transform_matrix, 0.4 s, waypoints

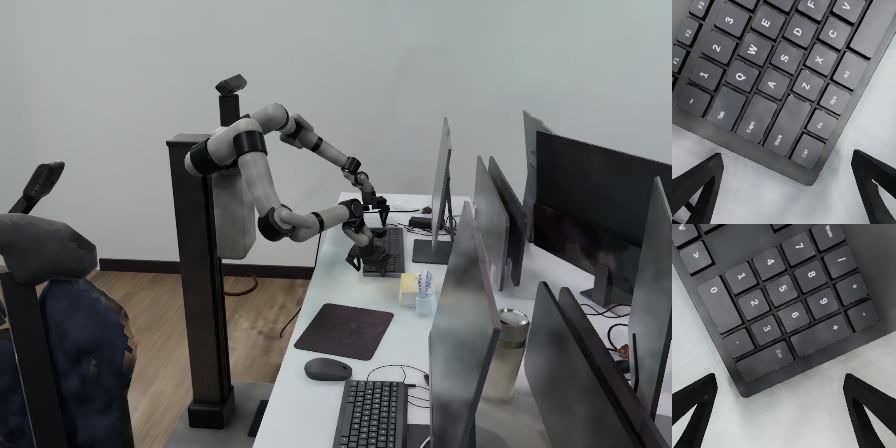R 420 9 20, 15 35 -93, 91 -41 -1, 87. L 406 433 18, 18 -34 -92, -87 -49 1, 89. Camera 496 -1749 822, -10 93 -34, 99 11 0
right matrix: 0.384 0.911 0.150 0.420 0.842 -0.412 0.347 0.009 0.378 -0.007 -0.926 0.020; gripper: 0.087
left matrix: 0.457 -0.871 0.182 0.406 -0.801 -0.491 -0.342 0.433 0.387 0.011 -0.922 0.018; gripper: 0.089

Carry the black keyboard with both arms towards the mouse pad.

right matrix: 0.364 0.919 0.150 0.419 0.849 -0.394 0.353 0.024 0.384 -0.001 -0.923 0.017; gripper: 0.089
left matrix: 0.448 -0.874 0.189 0.411 -0.813 -0.486 -0.321 0.424 0.372 -0.011 -0.928 0.016
